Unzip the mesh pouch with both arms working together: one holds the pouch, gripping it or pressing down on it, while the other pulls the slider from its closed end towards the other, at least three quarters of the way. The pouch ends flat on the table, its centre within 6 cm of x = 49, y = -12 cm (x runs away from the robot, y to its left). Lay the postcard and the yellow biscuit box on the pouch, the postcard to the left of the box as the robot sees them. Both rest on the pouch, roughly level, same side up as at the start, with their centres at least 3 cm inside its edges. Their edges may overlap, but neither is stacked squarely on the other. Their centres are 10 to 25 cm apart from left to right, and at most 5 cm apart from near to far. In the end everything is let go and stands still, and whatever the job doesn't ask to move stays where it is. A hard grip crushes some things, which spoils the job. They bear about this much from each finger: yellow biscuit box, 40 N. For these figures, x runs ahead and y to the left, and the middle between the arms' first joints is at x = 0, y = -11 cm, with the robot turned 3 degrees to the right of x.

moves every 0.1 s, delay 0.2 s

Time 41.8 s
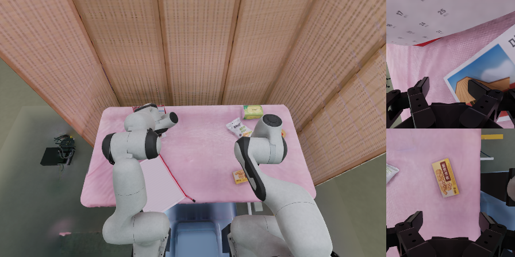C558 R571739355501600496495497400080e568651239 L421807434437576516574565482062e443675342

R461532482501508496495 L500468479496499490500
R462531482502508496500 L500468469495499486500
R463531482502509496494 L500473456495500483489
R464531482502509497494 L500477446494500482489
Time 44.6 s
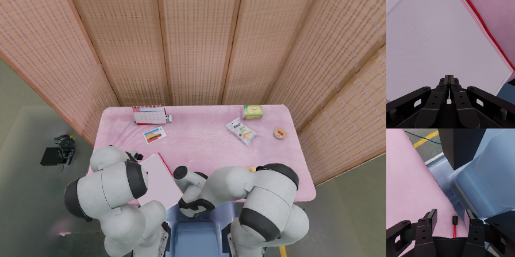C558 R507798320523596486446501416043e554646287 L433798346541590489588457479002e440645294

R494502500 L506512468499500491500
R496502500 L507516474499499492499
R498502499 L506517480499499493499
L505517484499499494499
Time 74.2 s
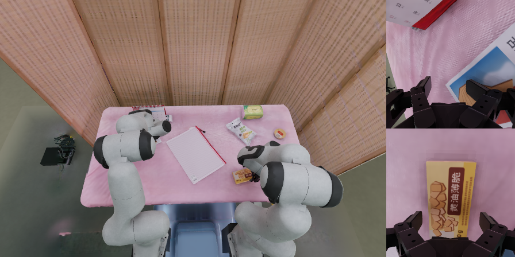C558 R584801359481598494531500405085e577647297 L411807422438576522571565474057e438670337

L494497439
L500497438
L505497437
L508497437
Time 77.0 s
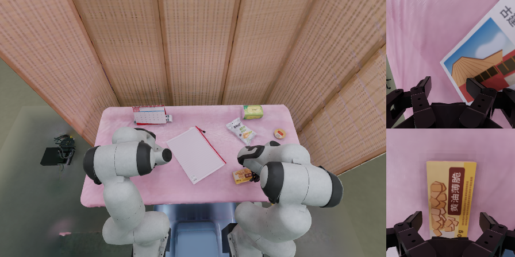C558 R583801359481598494531500405085e578647297 L417806379439576520572565476057e442654319

L499501503
L499501503
L499501503
L499501503
L500501503
L500501503
L500501503
L500501503
L500501502
L500502502
L500502501
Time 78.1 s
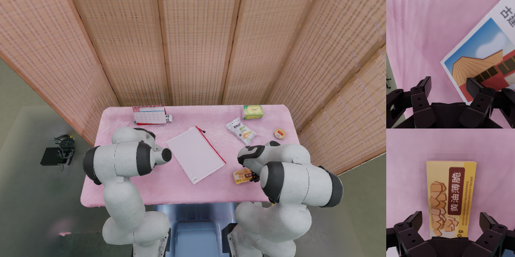C558 R583801359481598494530500405085e578647298 L416806380439576520572565476057e442654318

L500502501
L500502500
hold
hold
hold
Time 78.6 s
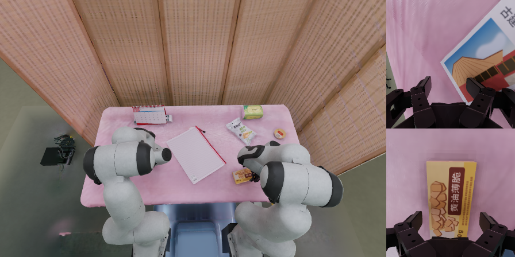C558 R583801359481598494530500405085e578647298 L416806380439576520572565476057e442655319

hold
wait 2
L501491500
L502483501500499500500
L509482507500491500500
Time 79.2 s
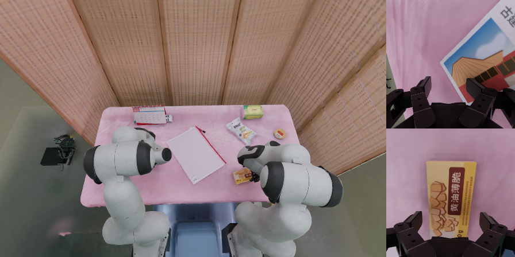C558 R583801359481598494530500405085e578647298 L416806380439576520572565476057e442655319

L516482513501483500500
L523485520501478500500
L528489523501476501500
L529494524500475501500
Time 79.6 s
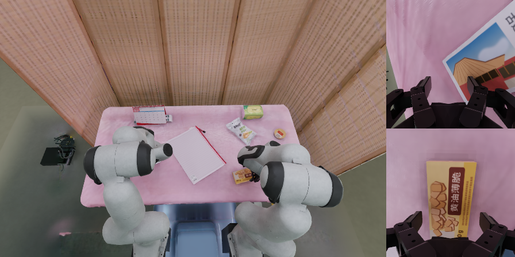C558 R583801359481598494530500405085e578647298 L418803383437577511576564486057e443655319

L528499523499474501500
L527501523499474501500
L526502523499473500500
L522505520499478500500
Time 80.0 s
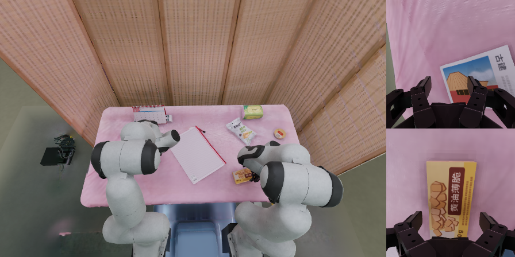C558 R583801359481598494530500405085e578647298 L426801390436576496576564506057e446658324

L517508516499483500500
L511512509499489501500
L508515503500493501500
L508511494500495501500
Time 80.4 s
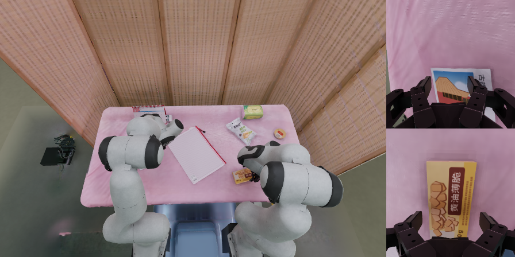C558 R583801359481598494531500405085e578647298 L430804395438577484575564518057e448663331

L509507486501495501500
L512503475501496501500
L515500465502496501500
L517498454502497501500
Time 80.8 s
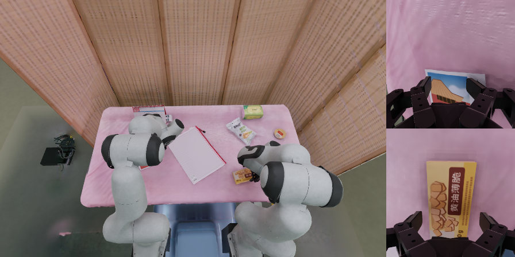C558 R583801359481598494531500405085e578647298 L431807394438576482574565519057e448666333

L519496447502497500500
L500500500500500500500
L500500500
L498500506
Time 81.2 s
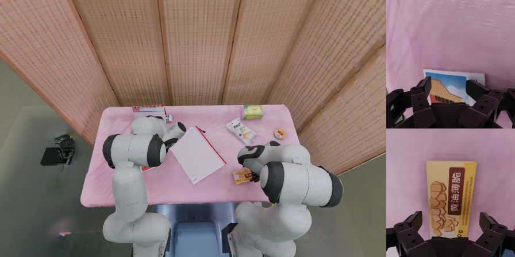C558 R583801359481598494531500405085e578647298 L434808389437575481573566519057e449665333

L499501505
L499501503
L499501502
L499500502
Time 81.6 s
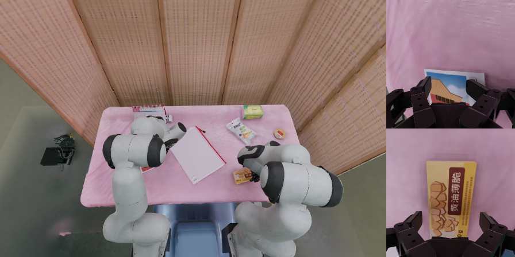C558 R583801359481598494531500405085e578647298 L433808390437576481573566519057e449665333

L500498502501499499500
L500496502502498499500
L500496501
L501497500
L502497499
L502498499
L502498499
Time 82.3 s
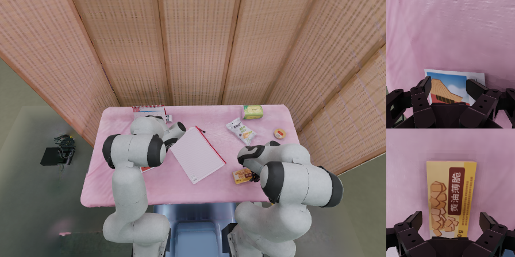C558 R583801359481598494531500405085e578647298 L432807391437576482573565520057e449665333

L502498499
L502498499
L502497499
L503497499
L503497499
L502497499
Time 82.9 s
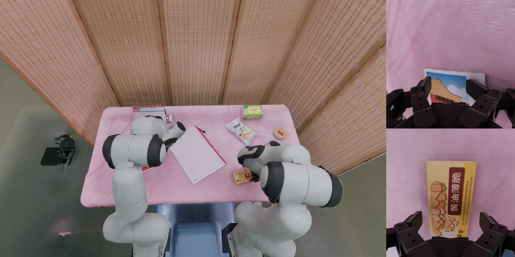C558 R583801359481598494531500405085e578647298 L433807391438576481573565521057e449665333

L501498498
L500499497
L500500497
L500501496
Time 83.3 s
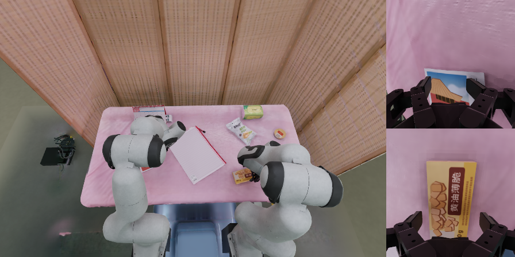C558 R583801359481598494531500405085e578647298 L433807391438576482573565521057e449664332

L499501496
L499501496
L499501497
L499501498
L499500499
hold
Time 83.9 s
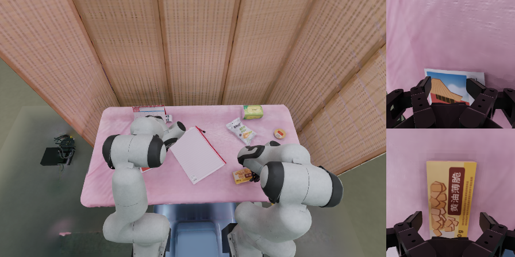C558 R583801359481598494531500405085e578647298 L433807391438576482574564521057e450664332

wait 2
L502499493
L503498486
L507498474
L510498464
L513498458
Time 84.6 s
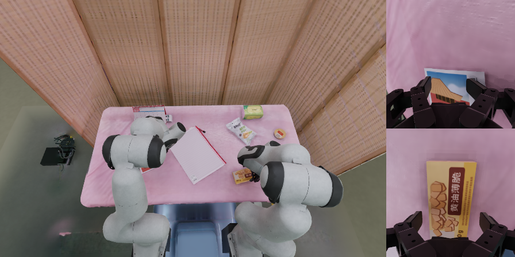C558 R583801359481598494531500405085e578647298 L434807388438576481573565522057e450663331

L514497454
L514497453
L515496453
L515496454
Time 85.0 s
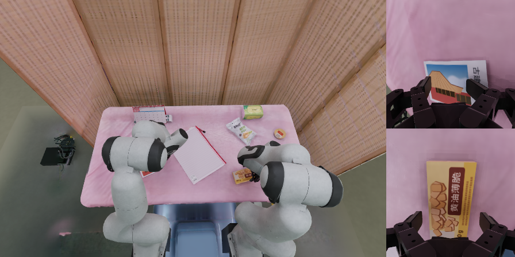C558 R583801359481598494531500405085e578647298 L437807376438576481573565522057e452660326

L515496455
L515497455
L515497455
L515497455
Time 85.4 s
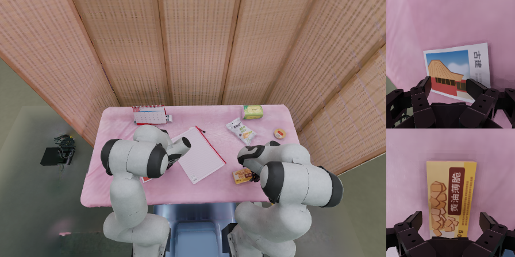C558 R583801359481598494531500405085e578647298 L441807362438576481573565522057e453656321

L515497455
L515496456
L515496457
L515496457
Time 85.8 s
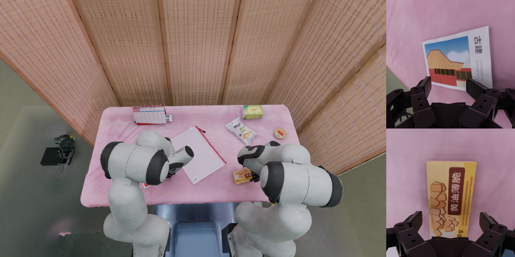C558 R583801359481598494531500405085e578647298 L445807349438576481573565522057e455653315

L515496457
L515497458
L514497462
L512497471
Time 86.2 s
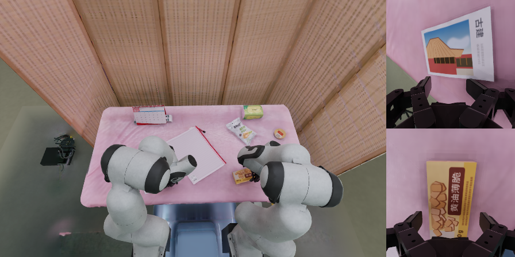C558 R583801359481598494531500405085e578647298 L449807335438576480573565522057e457651310

L511497477
L510496483
L509497484
L509498486
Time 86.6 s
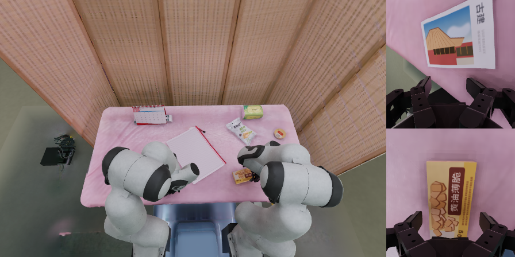C558 R583801359481598494531500405085e578647298 L452807327438576481573565522057e458649306

L508498488
L508498490
L508498490
L508499491
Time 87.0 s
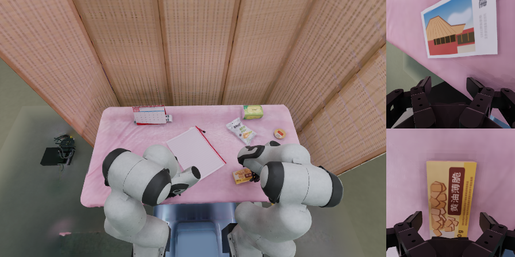C558 R583801359481598494531500405085e578647298 L453807323438576481573565522057e459649304

L508499491
L507499494
L506499496
L506499498
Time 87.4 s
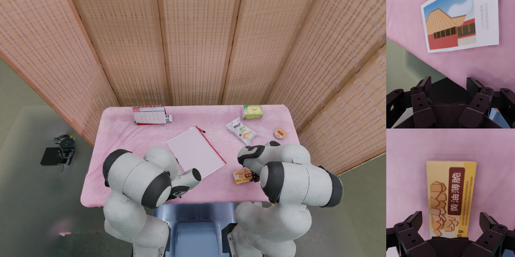C558 R583801359481598494531500405085e578647298 L454806320438576481573565522057e459648302

L506499500
L506499500
L506499500
L505499500
L504499501
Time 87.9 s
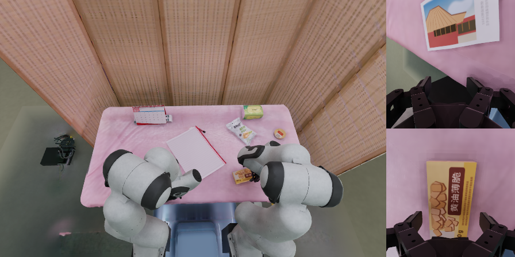C558 R583801359481598494531500405085e578647298 L454806320438576481573565522057e459648302

L503499501
L503500501
L503500502
L502500502
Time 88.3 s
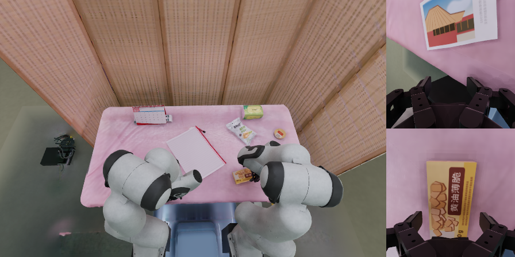C558 R583801359481598494531500405085e578647298 L455806319438576482573565522057e459648301

L502500502
L501500502
L501500502
L501491503
L500483504
L495483518
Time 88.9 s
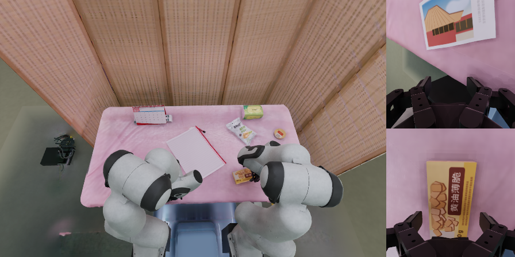C558 R583801359481598494531500405085e578647298 L455806319438576482573565522057e459648300

L487485533
L483489535
L479493543498501502500
L477495547497501502500
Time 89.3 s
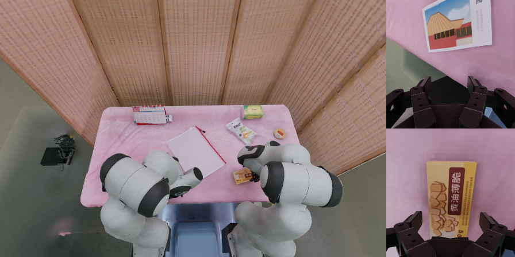C558 R583801359481598494531500405085e578647298 L455803324440578483574563524057e458647298

L478497543497502502500
L478500545497502502500
L477502546496502503500
L479503541496502503500
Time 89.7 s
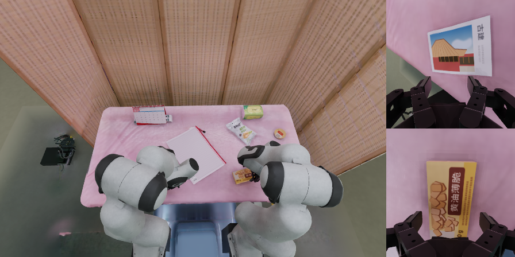C558 R583801359481598494531500405085e578647298 L451801336440578483574562525057e455647300

L480506538496502503500
L480509535496502503500
L483514525496502503500
L485517517496502503500
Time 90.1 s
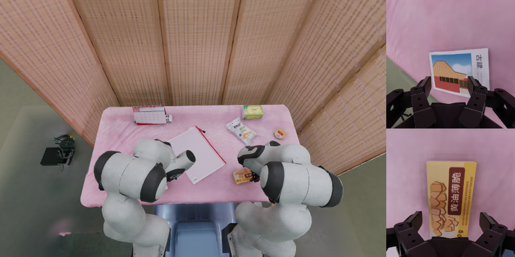C558 R583801359481598494531500405085e578647298 L448801346440578483574562525057e454649306

L488517505496502503500
L491515498497501503500
L495511488498501502500
L498507481
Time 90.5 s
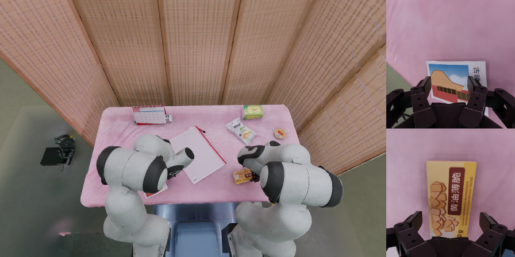C558 R583801359481598494531500405085e578647298 L446805348440578482574563522057e454651310

L502506470
L504505459
L506504454
L505502455
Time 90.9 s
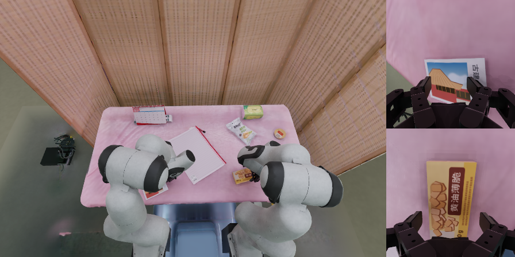C558 R583801359481598494531500405085e578647298 L448806343439577482574564522057e455651311

L503499464
L501498471
L500498477
L499498480
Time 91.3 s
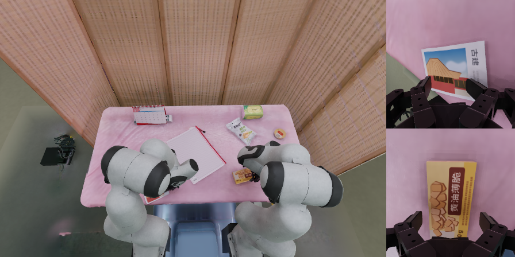C558 R583801359481598494531500405085e578647298 L451807332438576481574564521057e457650308

L499498482
L499499484
L499499485
L499500486
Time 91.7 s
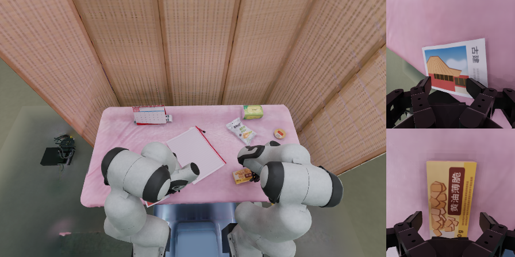C558 R583801359481598494531500405085e578647298 L452807328438577481574564521057e458649306

L499500485
L499500486
L498500489
L498500492
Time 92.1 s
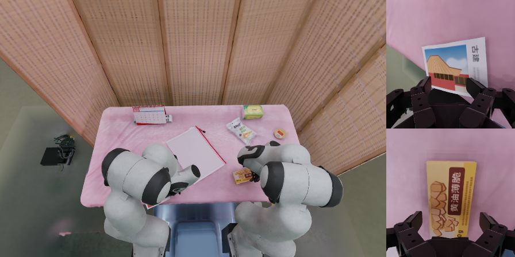C558 R583801359481598494531500405085e578647298 L453807325438577481574564521057e458649304

L497500494
L497500495
L497500495
L497500495
L497500496
L497500497
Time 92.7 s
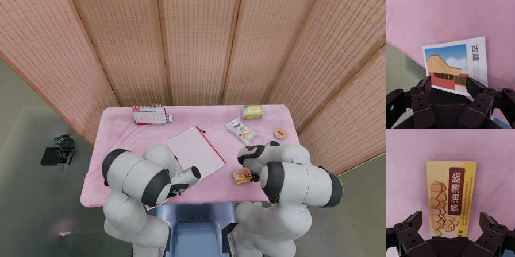C558 R583801359481598494531500405085e578647298 L453807324438577481574564521057e458649304

L498500499
hold
hold
hold
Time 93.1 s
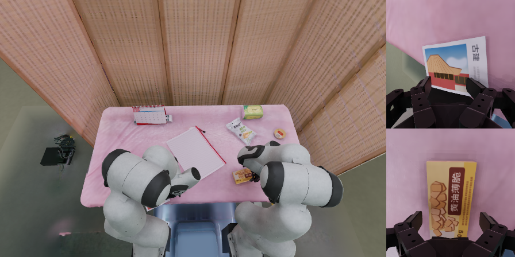C558 R583801359481598494531500405085e578647298 L453807323438577482573564521057e458648303

hold
hold
hold
hold
hold
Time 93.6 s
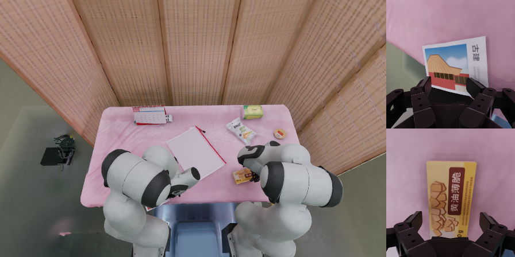C558 R583801359481598494531500405085e578647298 L452807323438576481573564522057e458648303

hold
L507500500
L514500499
L525500497
L533500496
L532500497
L530501497
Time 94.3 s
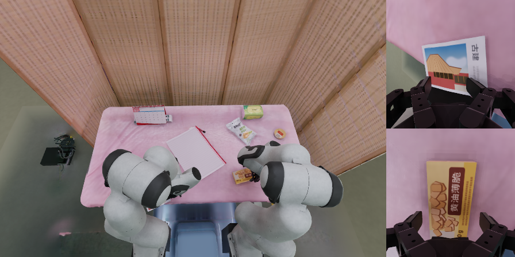C558 R583801359481598494531500405085e578647298 L456806322439577481574564522057e459648302

L526501497
L523502496
L521503496498499502500
L519503496498499502500
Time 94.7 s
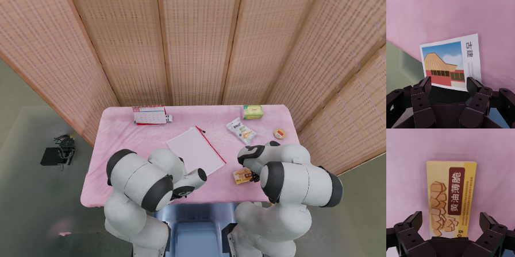C558 R583801359481598494531500405085e578647298 L463806322439578483575563522057e461649302

L518503496498499502500
L518503496
L518503496
L517503496
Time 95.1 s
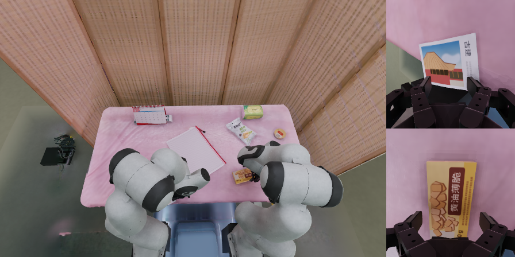C558 R583801359481598494531500405085e578647298 L466806322439578483575563522057e462649302

L514504496
L511504497
L509504497
L508503497
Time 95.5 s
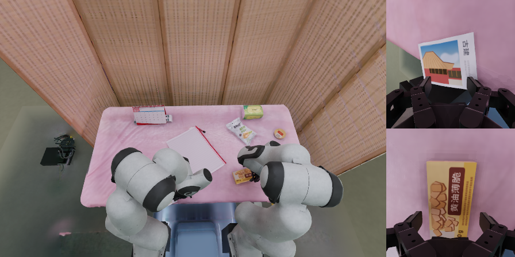C558 R583801359481598494531500405085e578647298 L468806321439578483574563522057e463649303

L508503497
L508503497
L507503497
L505503498
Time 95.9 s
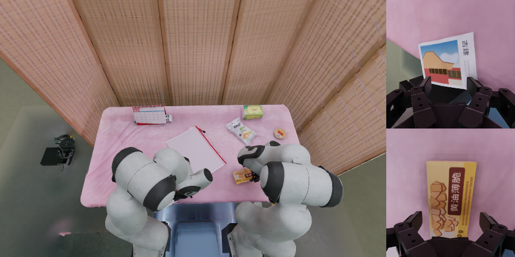C558 R583801359481598494531500405085e578647298 L469806321439577482574564522057e464650304

L503502499
hold
hold
L498499501
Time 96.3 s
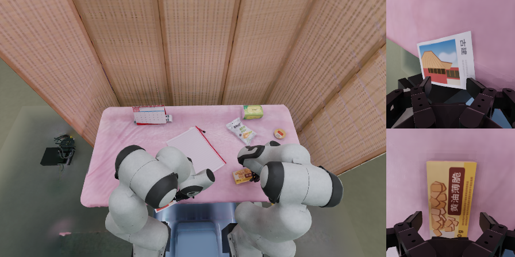C558 R583801359481598494531500405085e578647298 L471807320438576481573565521057e465651306

L498499501
L498499501
L498499501
L498499501
L498499501
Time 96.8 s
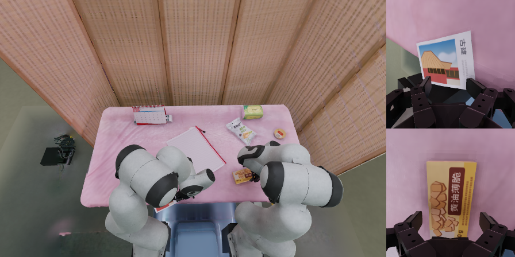C558 R583801359481598494531500405085e578647298 L471807320438576481573565521057e465651306

L498499501
L498499501
L498499501
L498499501
L498499501
L498499501
L499499501
L499499501
L500489501499501505500
L501479501498501510500
L505479498498506513500
L513484495498510514500
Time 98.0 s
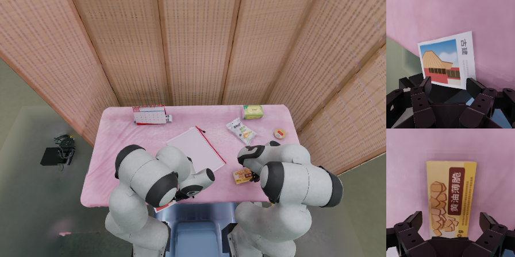C558 R583801359481598494531500405085e578647298 L469805321435574480571568521057e465651306

L517493490499515513492
L518502486499518514492
L517508485499519514491
L517512485499519514500
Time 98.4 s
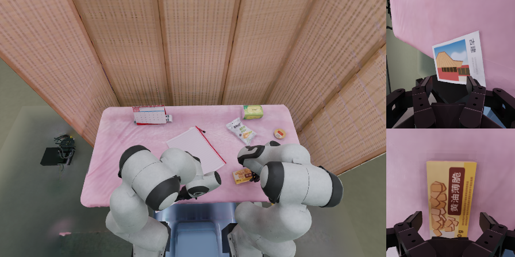C558 R583801359481598494531500405085e578647298 L471800320425565488563576512049e469652306

L514512489499513511500
L513511491500512510495
L512510494500511509495
L511509494500511509500
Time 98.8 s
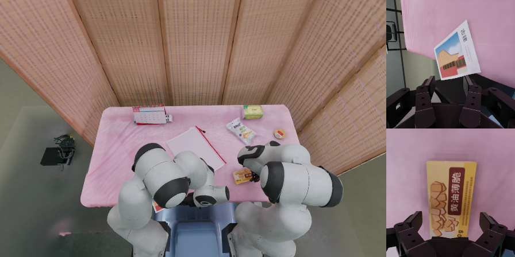C558 R583801359481598494531500405085e578647298 L474801316417556500556583500043e476656309

L511508494501509507500
L510510494501507506500
L509511495501506505500
L508512496501506505500
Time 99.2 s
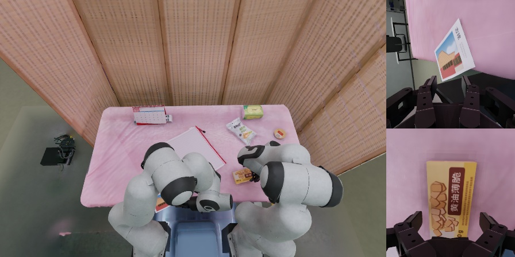C558 R583801359481598494531500405085e578647298 L475803314414550508550587495040e482660311

L507511497501504504500
L506509498501502503500
L506507499
L505505500
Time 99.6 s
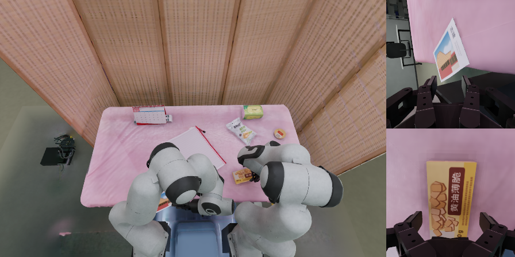C558 R583801359481598494531500405085e578647298 L476804314413548512547588492040e485663313

L505504500
L504504500
L503504499
L502504499
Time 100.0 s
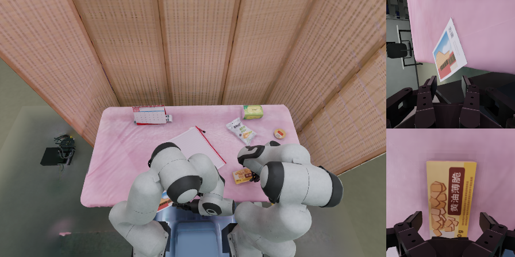C558 R583801359481598494531500405085e578647298 L477805314413547512547588493040e486664313

L501503500
hold
hold
hold
